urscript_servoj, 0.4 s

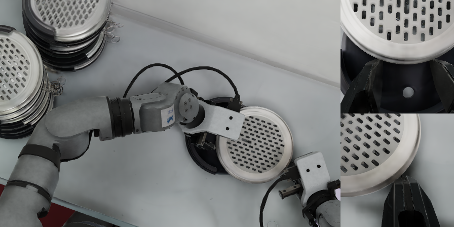R joints -27 -54 30 20 34 16 38, 313 -205 14, 47 49 -73, 72 -69 0, 0. L joints -71 24 -70 25 -32 41 -37, 306 -46 17, 5 -52 -85, -99 -13 2, 52. Camera 147 -23 991, 16 8 -98, 43 -90 0
servoj([-0.4648, -0.9482, 0.5252, 0.3438, 0.5882, 0.2742, 0.6604]) # right
rq_move(255) # right
servoj([-1.2364, 0.4116, -1.2179, 0.4407, -0.5573, 0.7205, -0.6378]) # left
rq_move(90) # left

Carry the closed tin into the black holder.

servoj([-0.4651, -0.9504, 0.5219, 0.3785, 0.5823, 0.2171, 0.7091]) # right
servoj([-1.2011, 0.4407, -1.1728, 0.4094, -0.4975, 0.6941, -0.6745]) # left
rq_move(94) # left
